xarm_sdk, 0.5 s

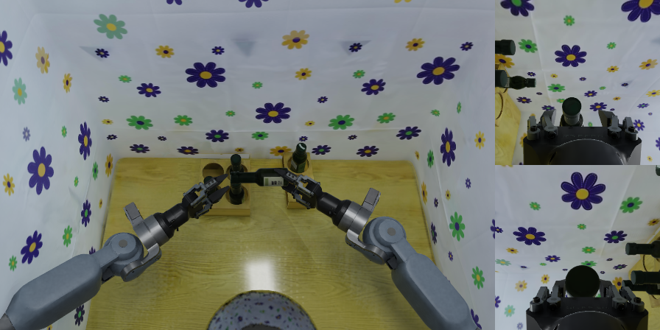R 495 -60 275, 57 82 -2, 0 -3 -100, 46. L 473 73 282, 61 -79 1, -1 1 100, 65. Camera 9 7 1182, 50 1 -87, 0 -100 -1
right.set_servo_cartesian([495.3, -59.9, 275.3, -91.4, -0.7, -35.0])
right.set_gripper_position(380)
left.set_servo_cartesian([472.9, 72.7, 282.3, 89.5, 0.0, 37.7])
left.set_gripper_position(534)

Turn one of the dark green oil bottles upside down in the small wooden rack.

right.set_servo_cartesian([513.0, -93.0, 270.4, -101.3, -8.9, -32.9])
right.set_gripper_position(16)
left.set_servo_cartesian([421.5, 120.5, 279.2, 89.9, 0.2, 43.6])
left.set_gripper_position(540)
